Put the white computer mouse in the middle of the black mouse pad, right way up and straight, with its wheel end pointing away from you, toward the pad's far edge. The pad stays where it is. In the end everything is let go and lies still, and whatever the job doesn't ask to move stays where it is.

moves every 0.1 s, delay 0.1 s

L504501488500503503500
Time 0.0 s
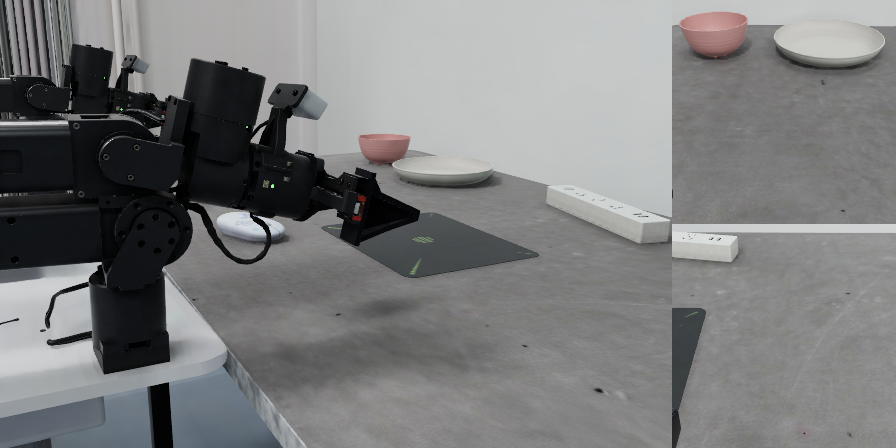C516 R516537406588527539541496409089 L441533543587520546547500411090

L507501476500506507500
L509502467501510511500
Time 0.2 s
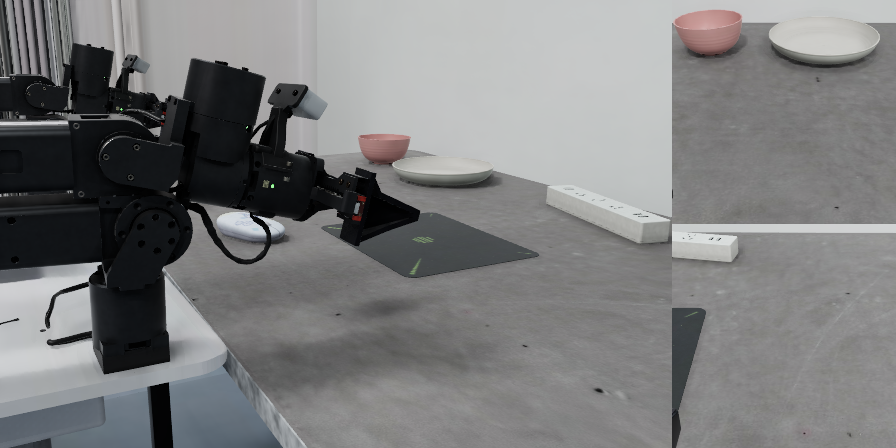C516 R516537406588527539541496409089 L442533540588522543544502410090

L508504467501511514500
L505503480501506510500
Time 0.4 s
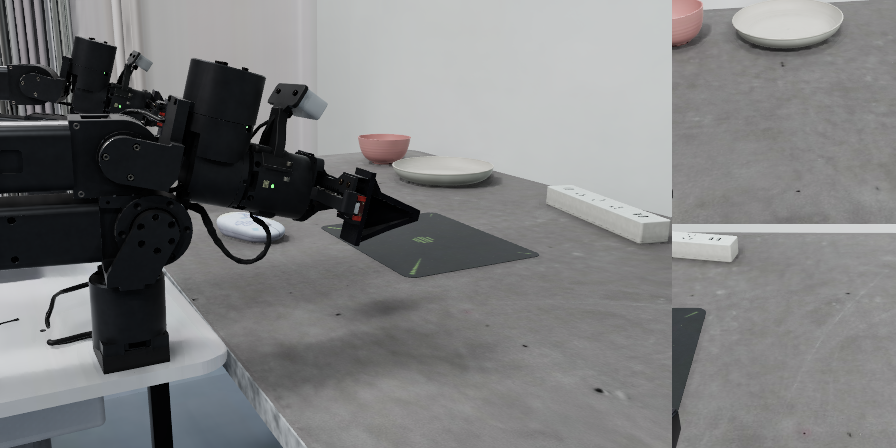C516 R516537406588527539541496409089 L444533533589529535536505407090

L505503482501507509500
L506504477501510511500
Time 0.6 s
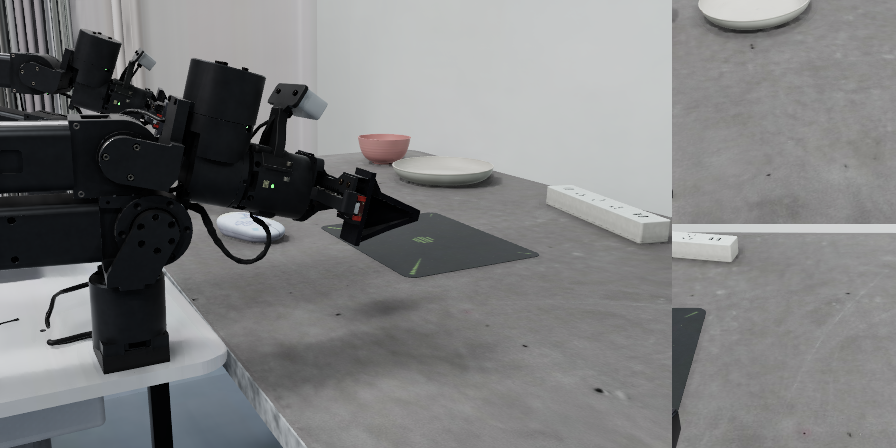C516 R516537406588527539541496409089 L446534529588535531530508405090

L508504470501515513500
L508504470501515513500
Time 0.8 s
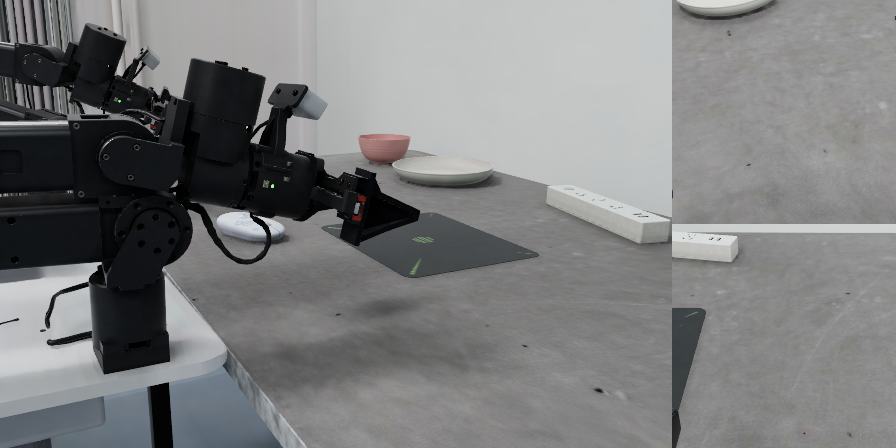C516 R516537406588527539541496409089 L447534524588541525522511403090

L507505471501516513500
L507506470500518512500
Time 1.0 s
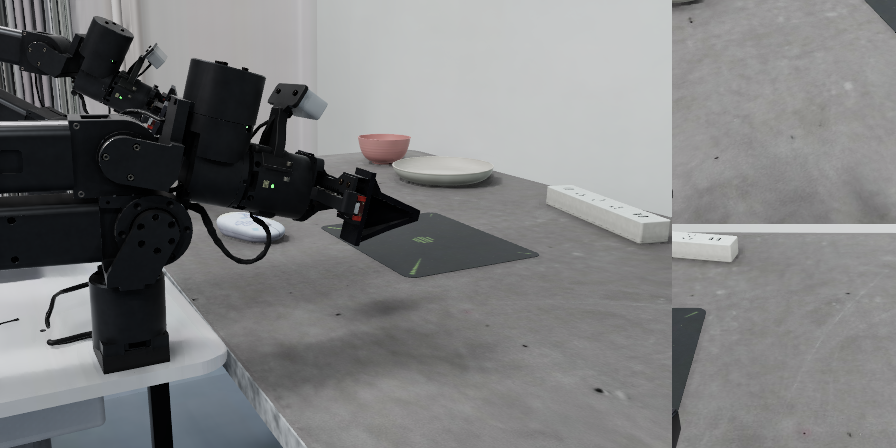C516 R516537406588527539541496409089 L449535519586549517512512402090

L507507470500519512500
L507507470500519511500
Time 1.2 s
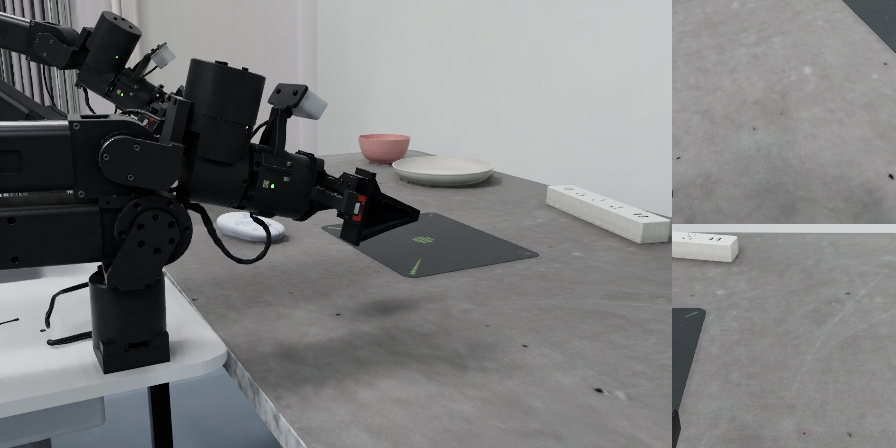C516 R516537406588527539541496409089 L450536515584554510504513401090

L507507470500520511500
L507507469500520510500
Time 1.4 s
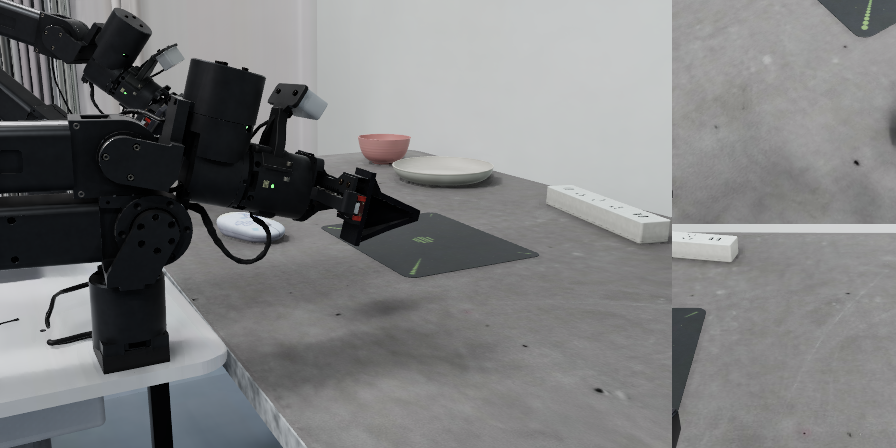C516 R516537406588527539541496409089 L451537510580560501492512401090

L507509468500521510500
L507510468499521509500
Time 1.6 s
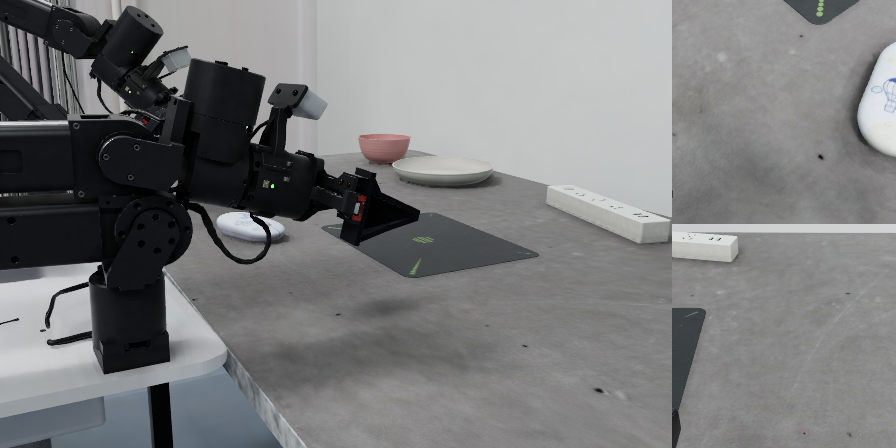C516 R516537406588527539541496409089 L453539503573567489476511403090

L508510467498521508500
L508509468498519506500
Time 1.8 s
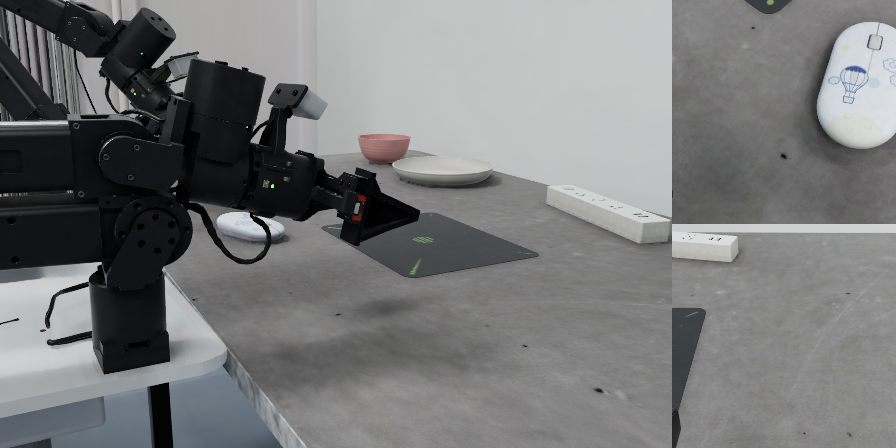C516 R516537406588527539541496409089 L454542498567572480464508407090

L506506476498514504500
L505506480499510502500
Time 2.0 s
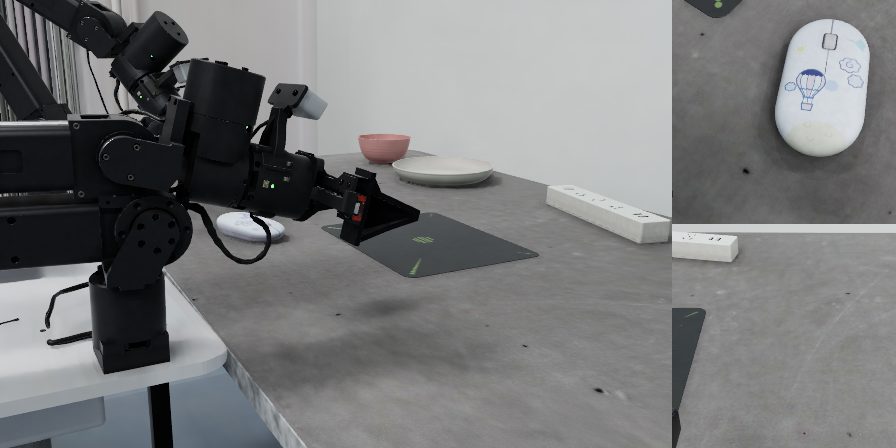C516 R516537406588527539541496409089 L456544493561574473454505411090

L505506482499509501500
L504506484498508501500
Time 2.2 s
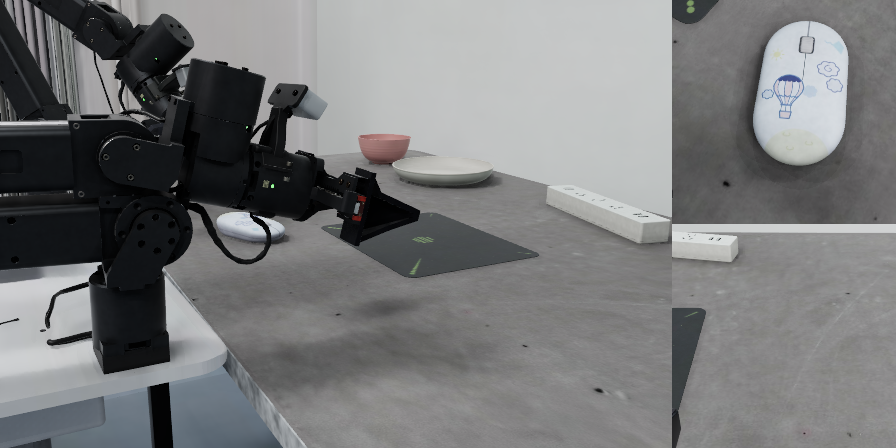C516 R516537406588527539541496409089 L457545489558575470449504414090

L504504487498507501500
L503504488499506501500
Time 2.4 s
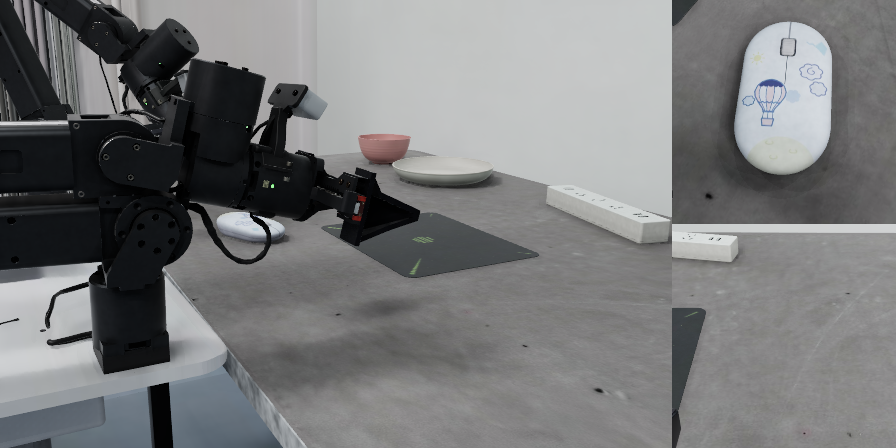C516 R516537406588527539541496409089 L457547487556576467446503416090

L503503489499505500500
L503503490499504500500
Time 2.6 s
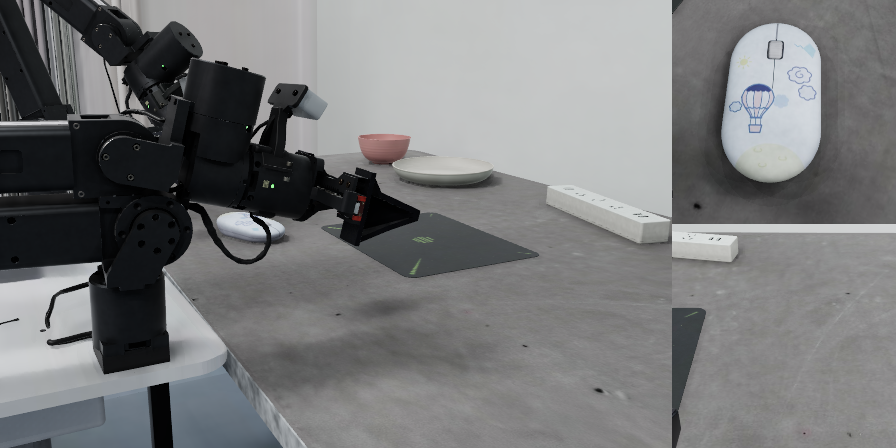C516 R516537406588527539541496409089 L458548486554577465444502417090

L503503490499504501500
L502503490499505501500
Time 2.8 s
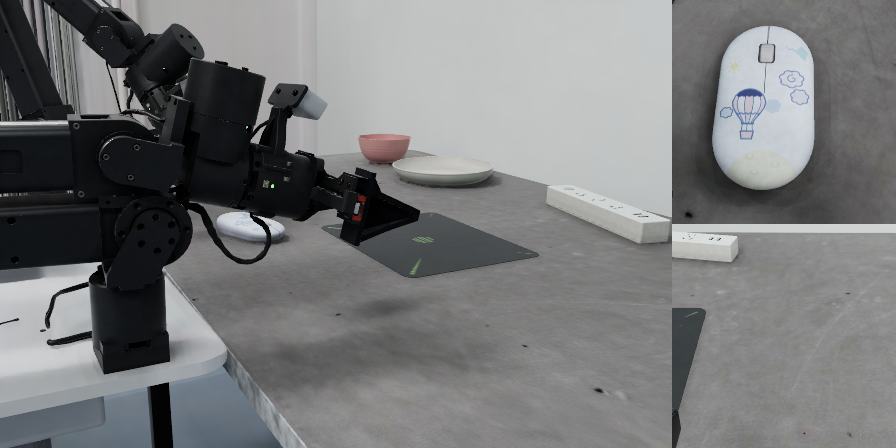C516 R516537406588527539541496409089 L458549484553577464442502418090

L501501492498504500500
L501500495499503500500
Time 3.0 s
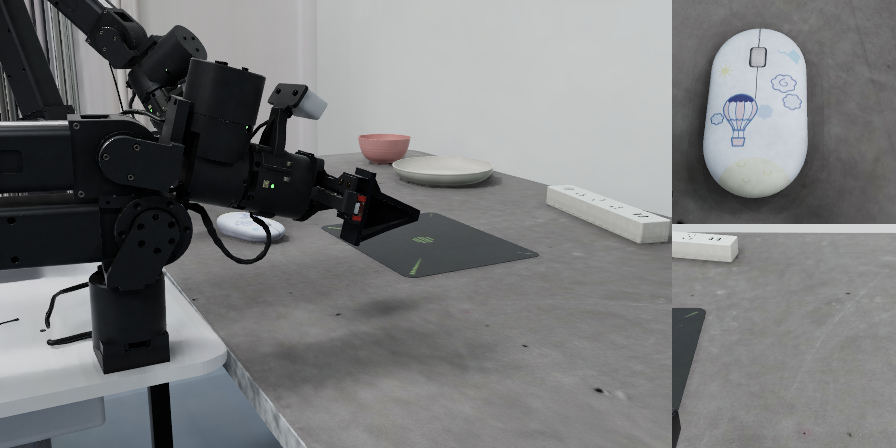C516 R516537406588527539541496409089 L459549483552577464441501419090

L501500497
L500501497
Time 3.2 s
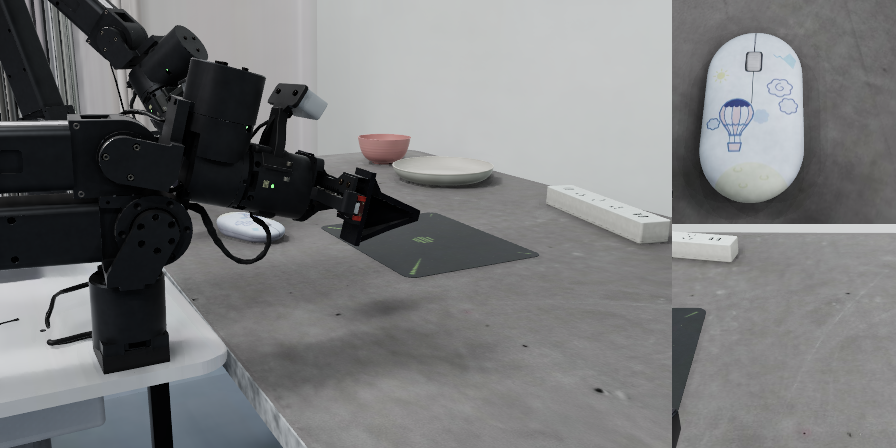C516 R516537406588527539541496409089 L459549483552577463440501420090

L499501498
L499501498
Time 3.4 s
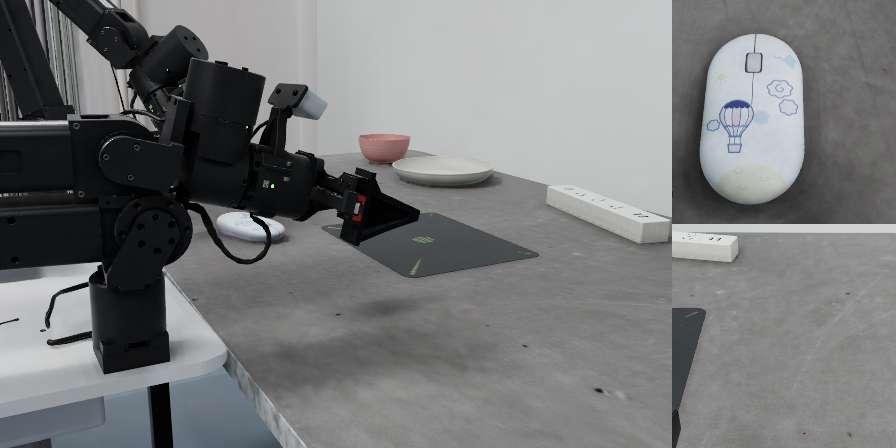C516 R516537406588527539541496409089 L459549483552577463440501420090

hold
hold
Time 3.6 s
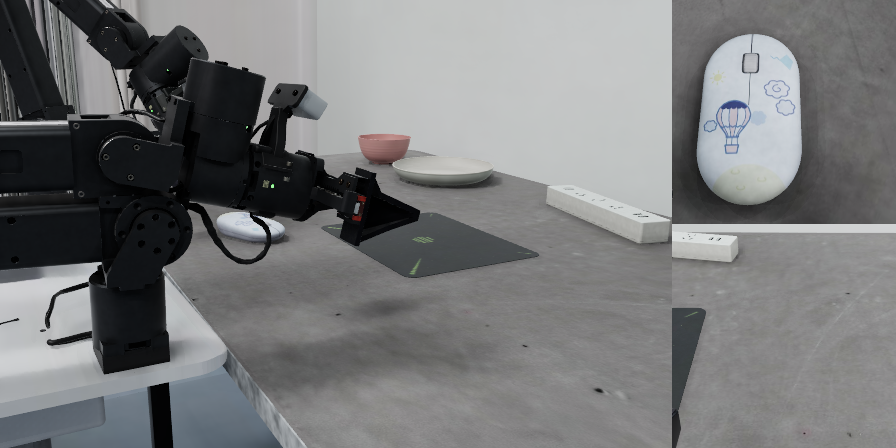C516 R516537406588527539541496409089 L459549482551577462439501420090

hold
hold
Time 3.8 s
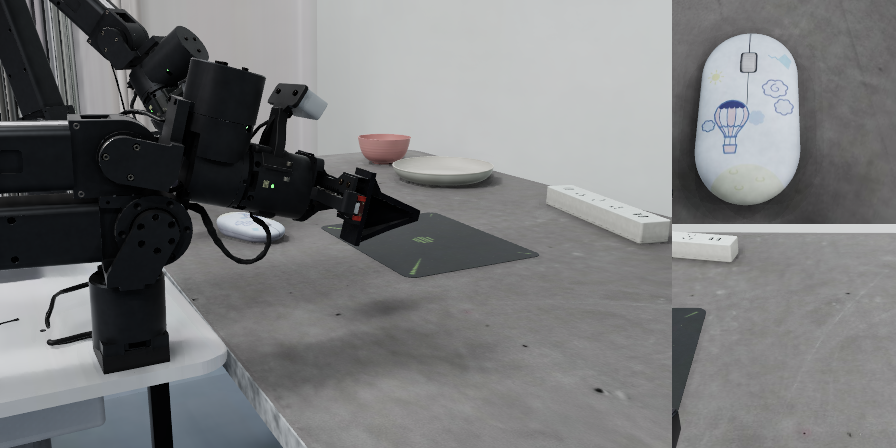C516 R516537406588527539541496409089 L459549482551577462439501421090

L509502498
L518505495
L525508493
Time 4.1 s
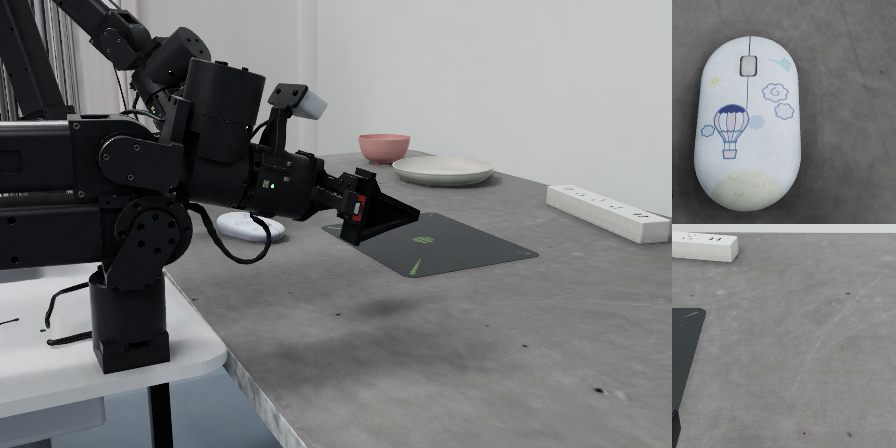C516 R516537406588527539541496409089 L460550481550577462439500421090

L526511493
L522515493
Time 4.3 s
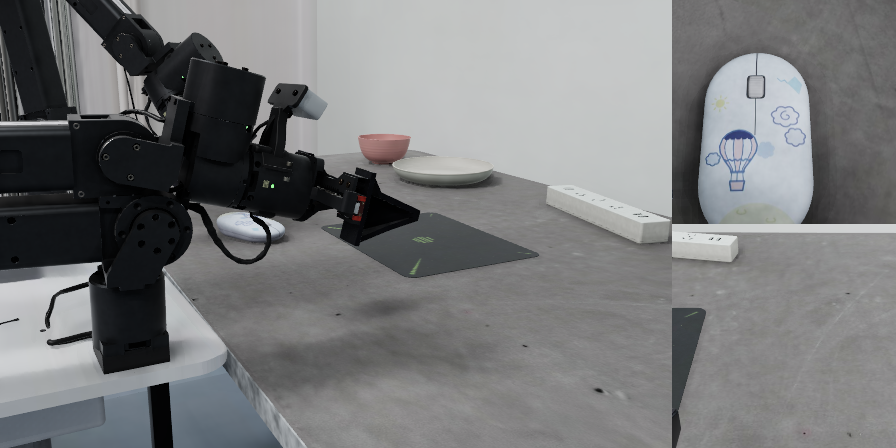C516 R516537406588527539541496409089 L465552480550578461439500421090

L517515494
L513513495
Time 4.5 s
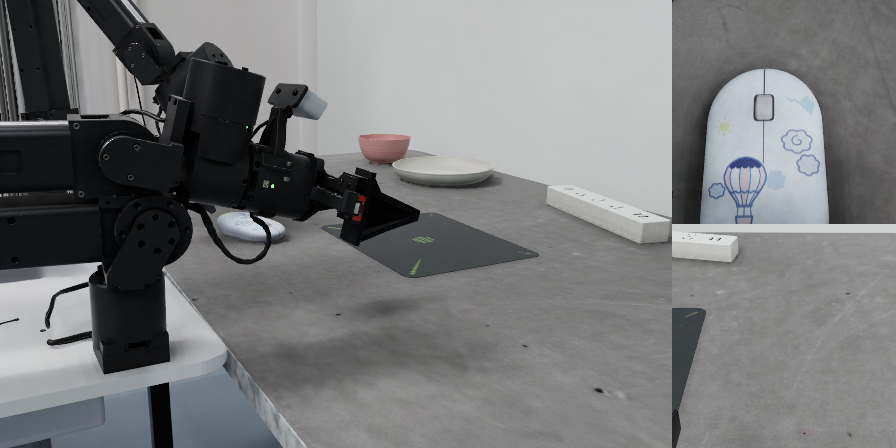C516 R516537406588527539541496409089 L469555479550578461439500421090

L509506498
L506506499
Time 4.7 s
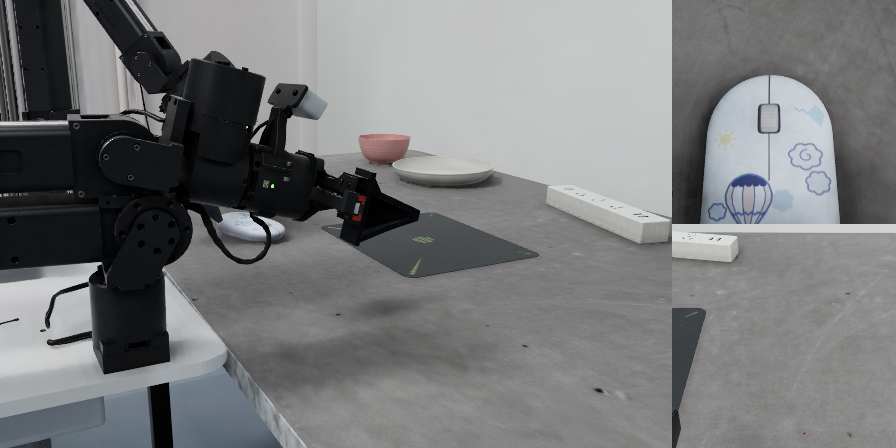C516 R516537406588527539541496409089 L470558478550577461439500421090

L504508498
L503509498
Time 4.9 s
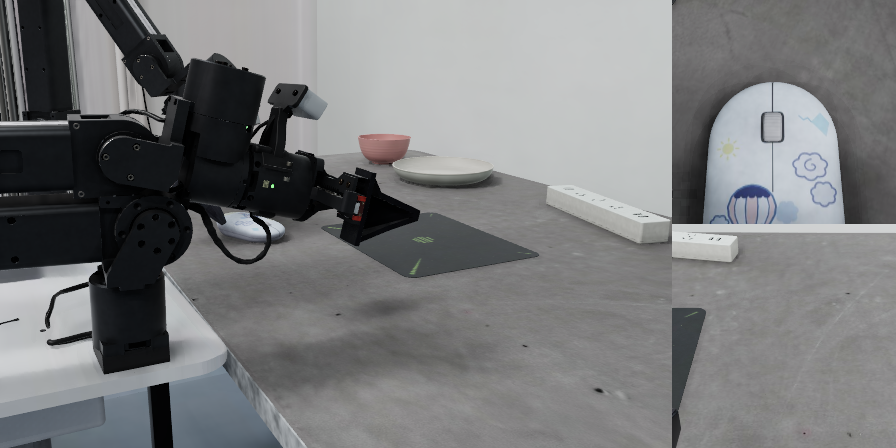C516 R516537406588527539541496409089 L471558478551577461439501421090

L503508499
L503508499
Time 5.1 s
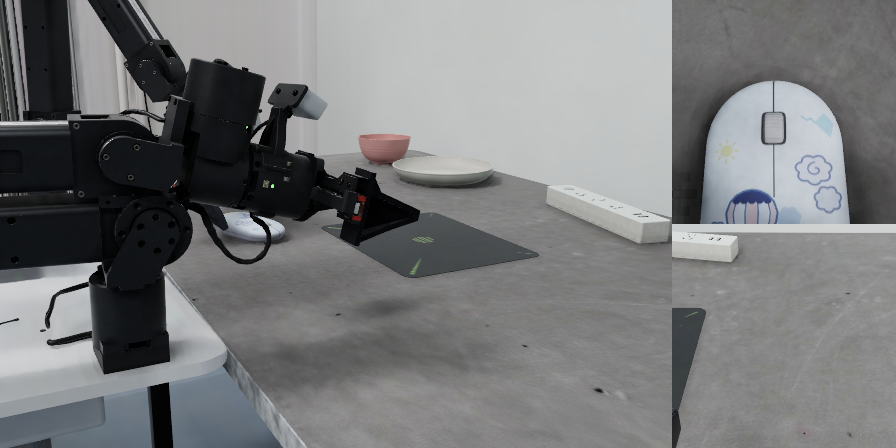C516 R516537406588527539541496409089 L472560478551577461439501421090

L502509499
L502508500
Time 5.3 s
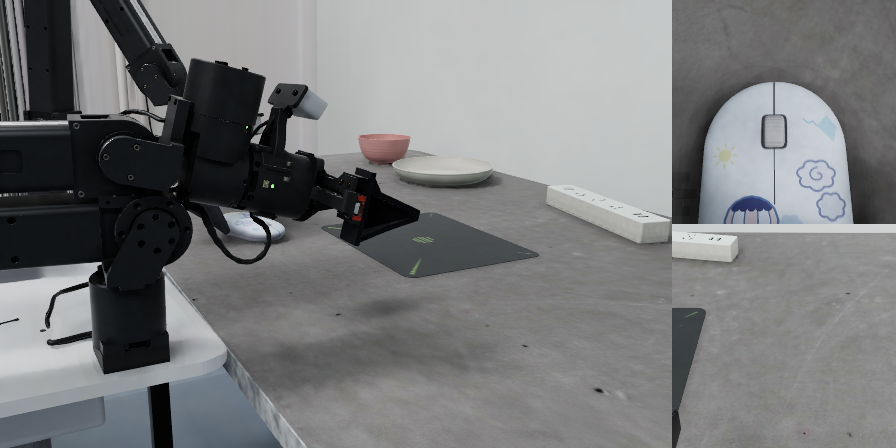C516 R516537406588527539541496409089 L473561477551577461439501421090

L502505500
L501503501
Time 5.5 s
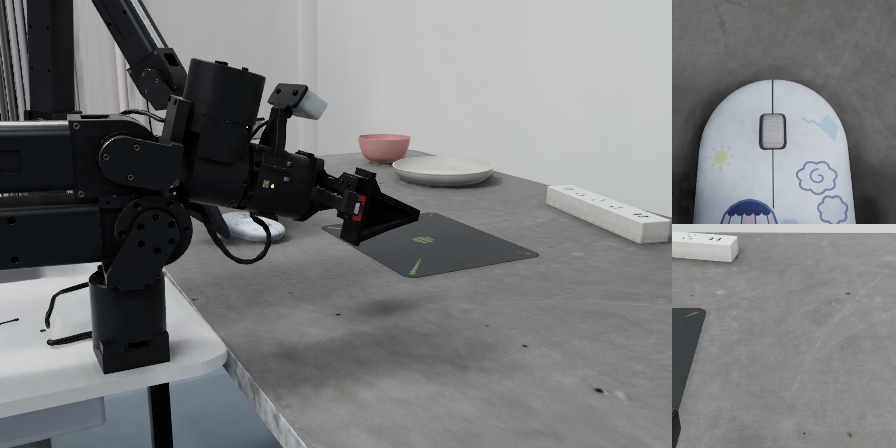C516 R516537406588527539541496409089 L473563477551577461438501421090

hold
hold
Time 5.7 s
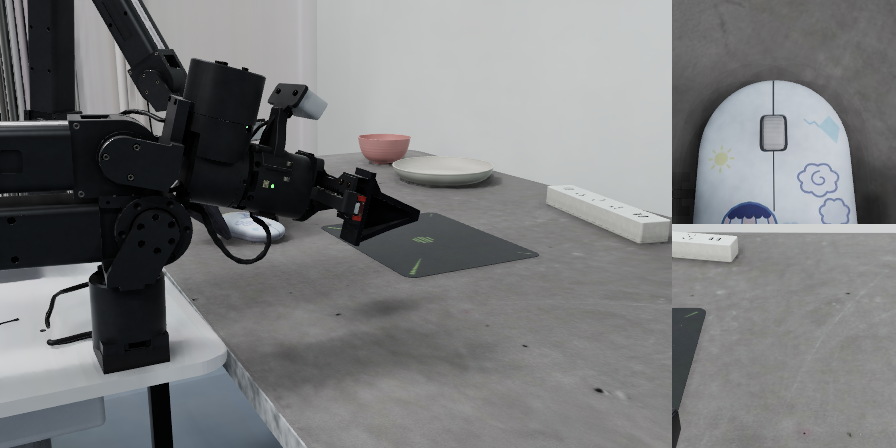C516 R516537406588527539541496409089 L473563477551577461438501421090

hold
hold
hold
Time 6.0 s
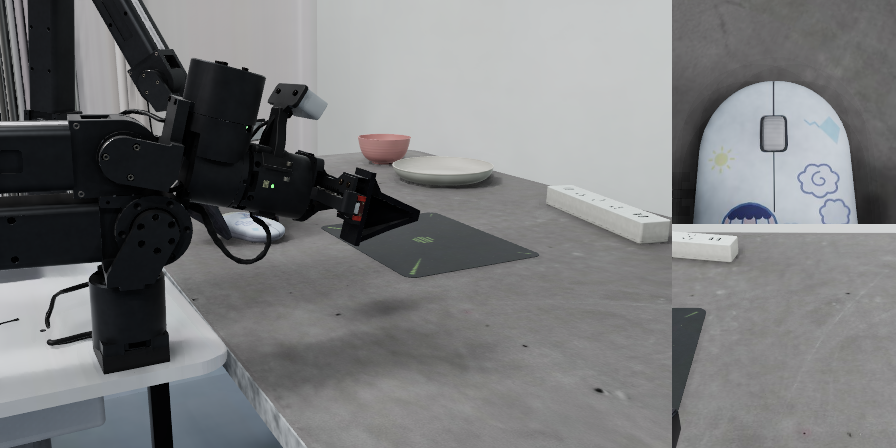C516 R516537406588527539541496409089 L473563477551577461438501421090

hold
L500500501499499500460
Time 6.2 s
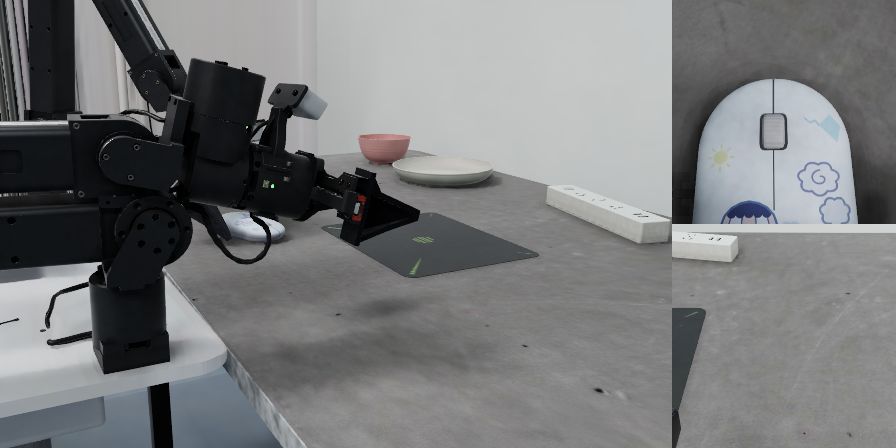C516 R516537406588527539541496409089 L473563477551577461439501421090

L500500500499499500460
L500500499500500500460
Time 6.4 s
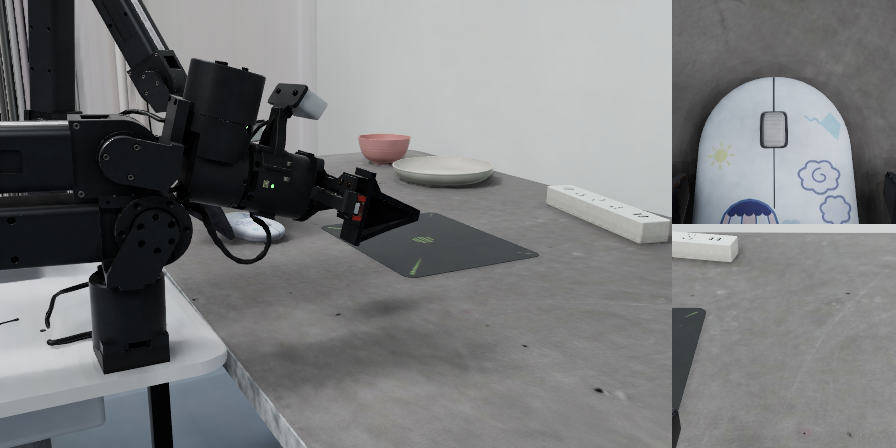C516 R516537406588527539541496409089 L473564477551577461439501421068

L500500499500500500460
L501500500500500500460
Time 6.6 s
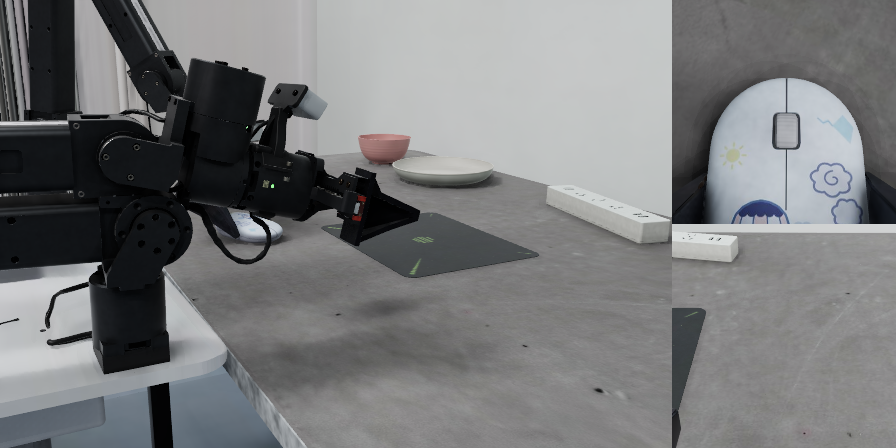C516 R516537406588527539541496409089 L473564477551577461439501421059

L501500500500500500460
L501488501
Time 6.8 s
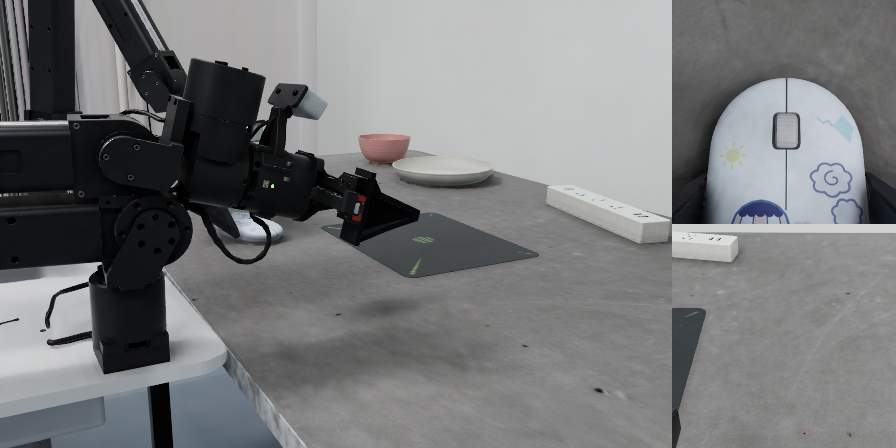C516 R516537406588527539541496409089 L473564477551577461439501421059

L501476501500499500490
L511463500500491502490
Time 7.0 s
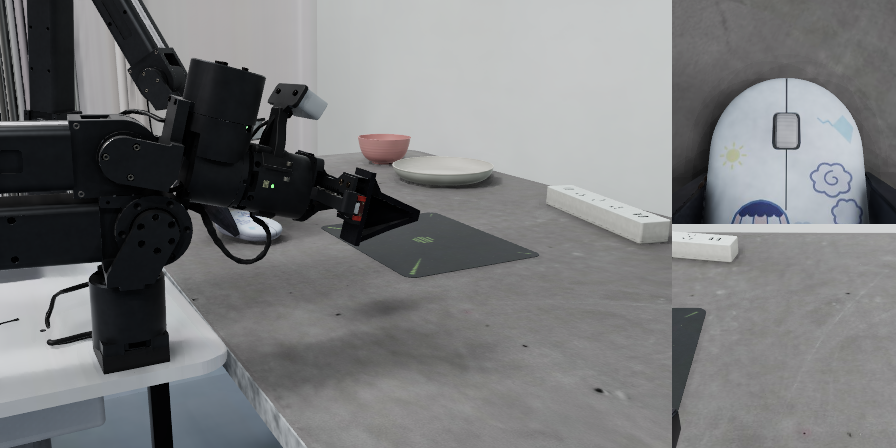C516 R516537406588527539541496409089 L473561477551577461439500421059

L519459500501484504490
L524467501502479505490
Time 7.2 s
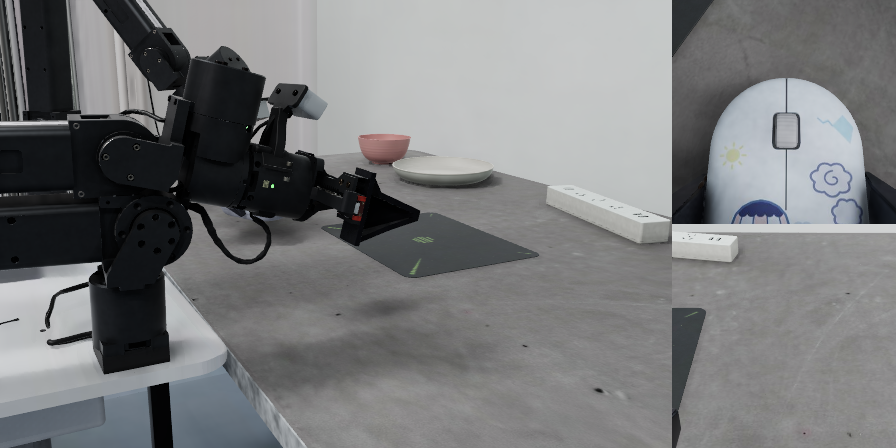C516 R516537406588527539541496409089 L476554477553577465444500417059

L525477502502478506490
L526487502502477505490
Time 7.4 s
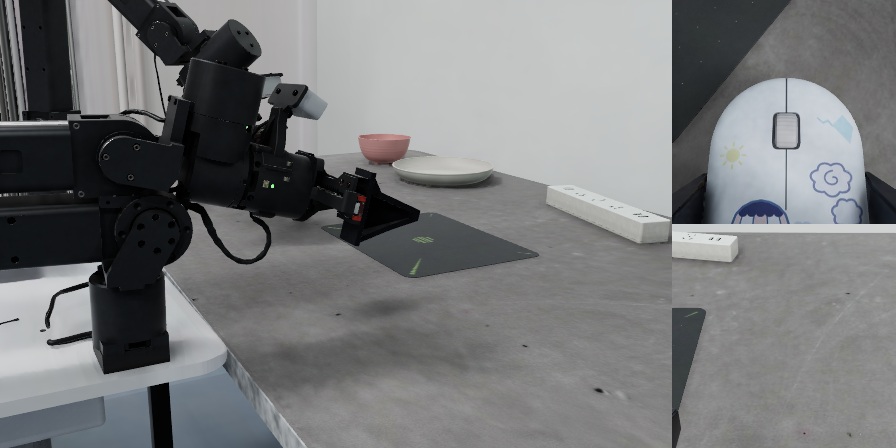C516 R516537406588527539541496409089 L482547477555579472455500411059

L528490501501477504490
L529493500501477503490
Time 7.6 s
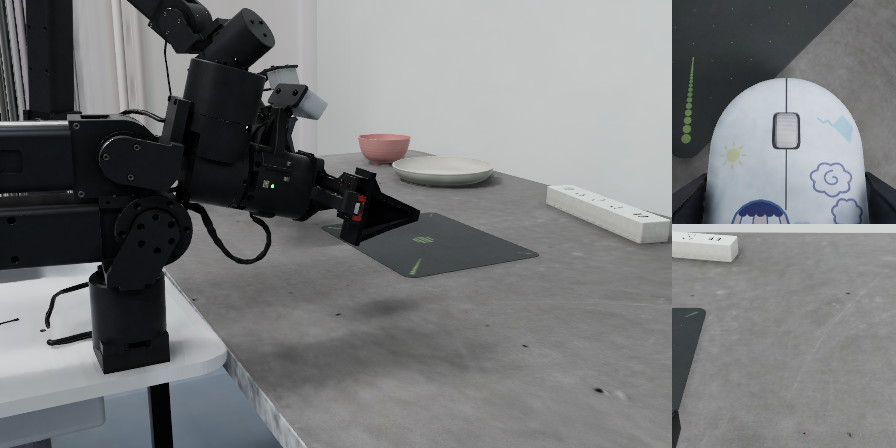C516 R516537406588527539541496409089 L487545477556581481468500405059

L529494500501477502490
L528497501502477501490
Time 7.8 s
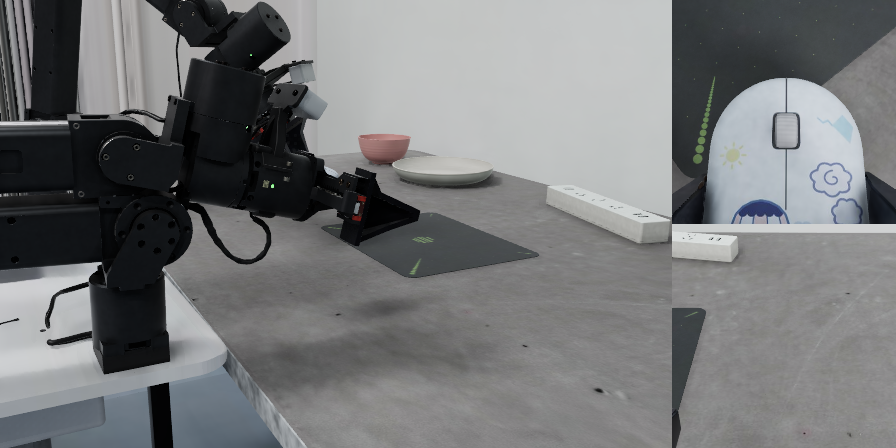C516 R516537406588527539541496409089 L493543476557582489481500402059

L529498501502476500490
L530499501501476499490
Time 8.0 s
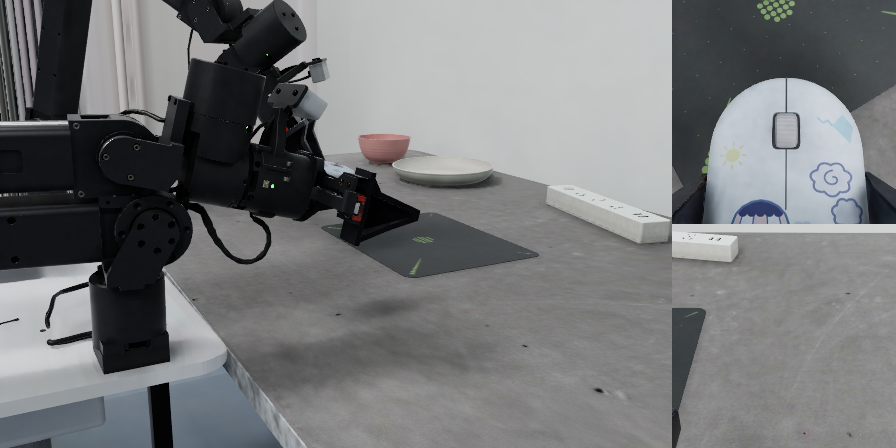C516 R516537406588527539541496409089 L497543476557582495491500400059

L530500501501476498490
L532502502502477497490
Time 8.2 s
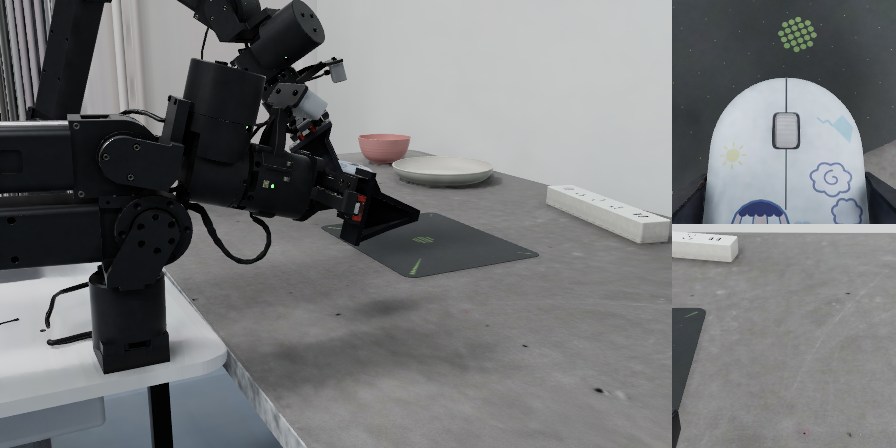C516 R516537406588527539541496409089 L504542475558581505509501400059

L530503502502479497490
L521503503502484498490
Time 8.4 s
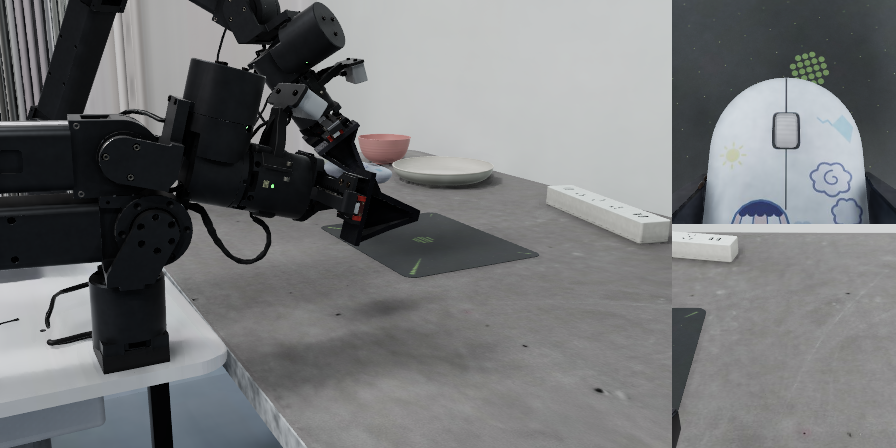C516 R516537406588527539541496409089 L511543475558580513522501402059

L516503503502488498490
L515503503502491498490
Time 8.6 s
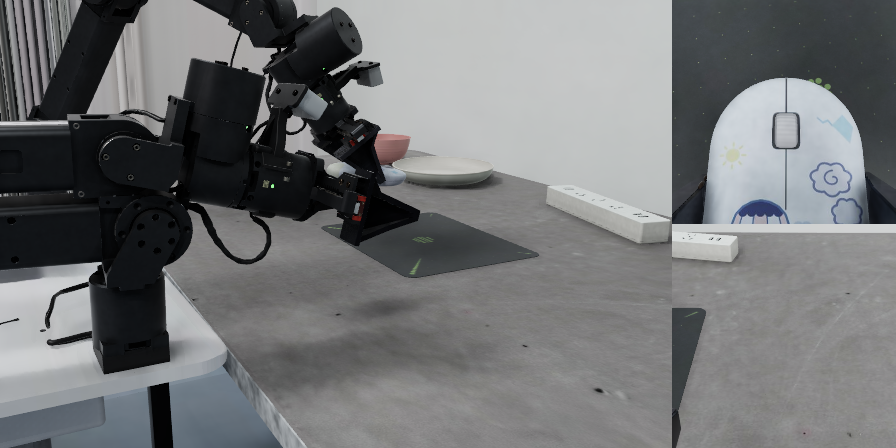C516 R516537406588527539541496409089 L515543475558580519530500405059

L515504502502492498490
L512504503502493499490
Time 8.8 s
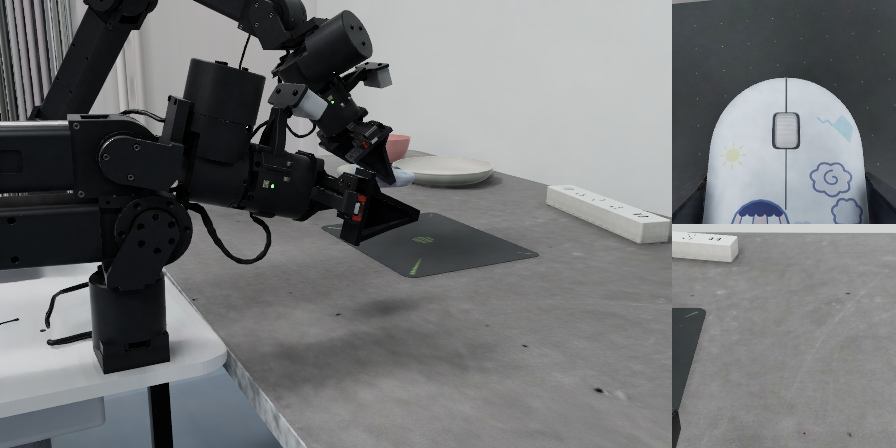C516 R516537406588527539541496409089 L517544475558579521534500406059

L509503503503494499490
L508502504503495499490
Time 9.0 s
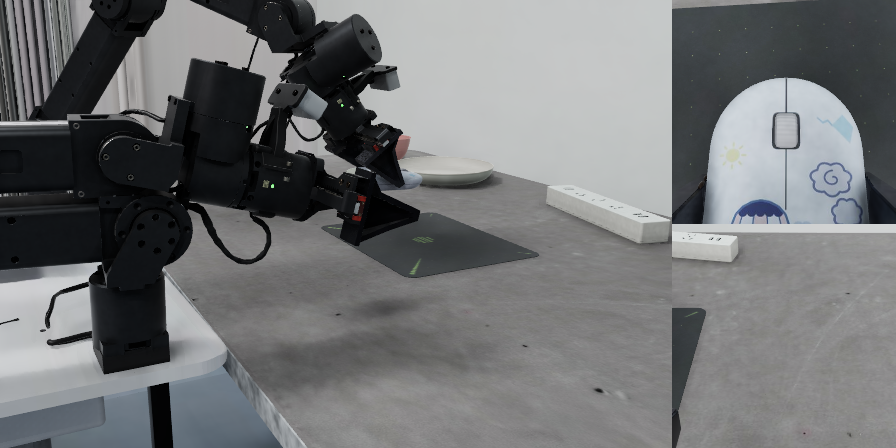C516 R516537406588527539541496409089 L520545474557578524538500408059

L507502504503496499490
L507503503502496500490
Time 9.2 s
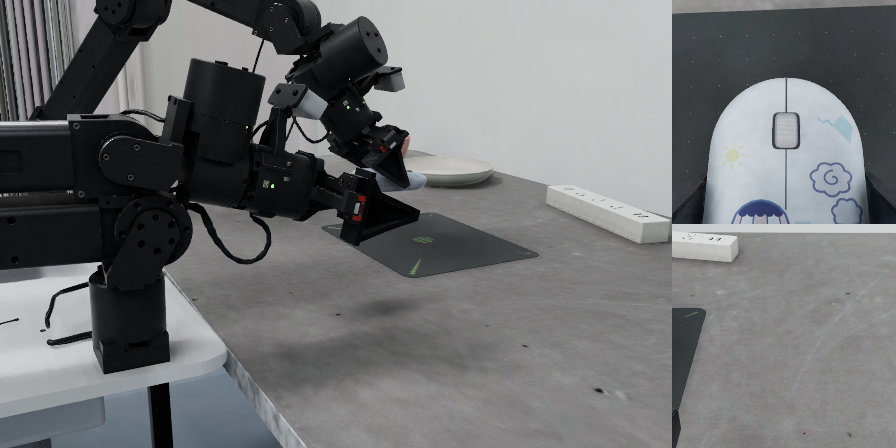C516 R516537406588527539541496409089 L521545474557578525540500408059

L507503503502496500490
L505503504502496500490
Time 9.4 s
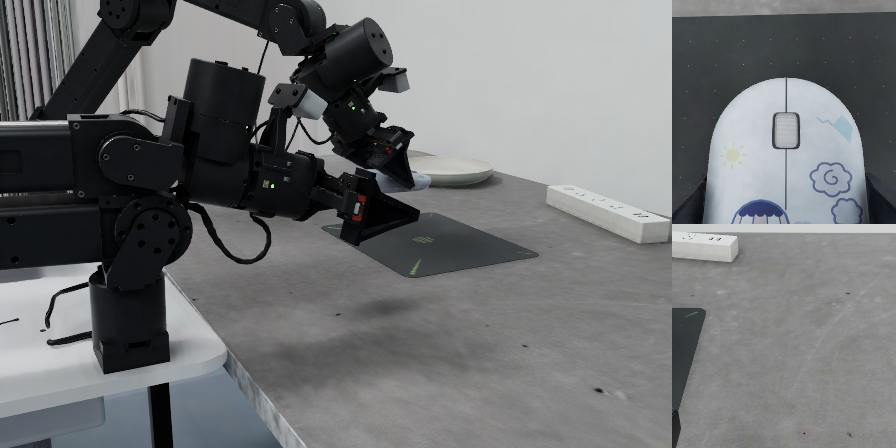C516 R516537406588527539541496409089 L523545474557578526542500409059

L502502505503497500490
L501501505503498500490
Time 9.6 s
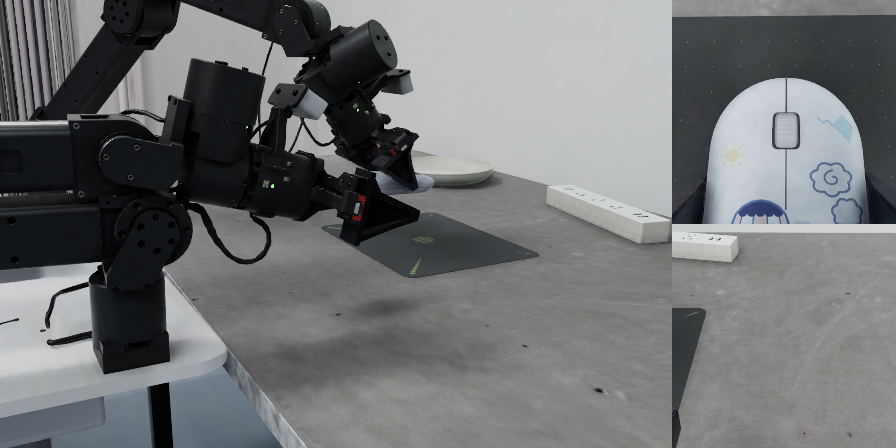C516 R516537406588527539541496409089 L523546474557578527543500410059

L501500505
L501500504
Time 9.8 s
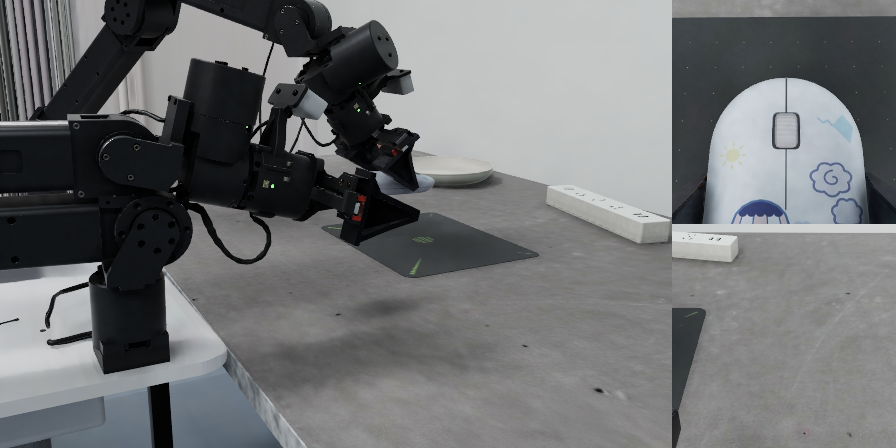C516 R516537406588527539541496409089 L524546474556578527543500410059

L500501504
L500501504
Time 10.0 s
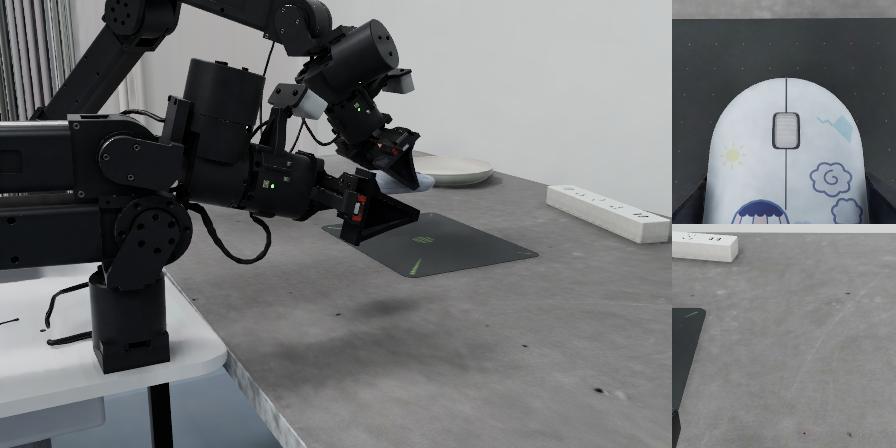C516 R516537406588527539541496409089 L524545474556578528544500410059

L500501503
L500501502
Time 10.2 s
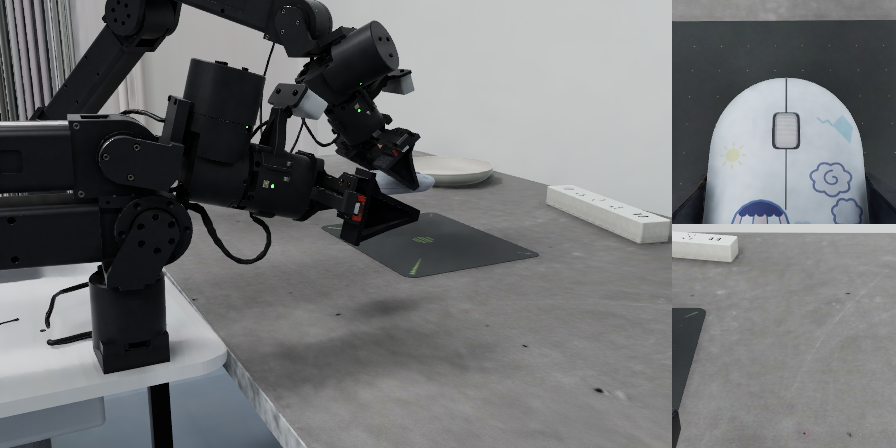C516 R516537406588527539541496409089 L524546475556577529544501410059

hold
hold
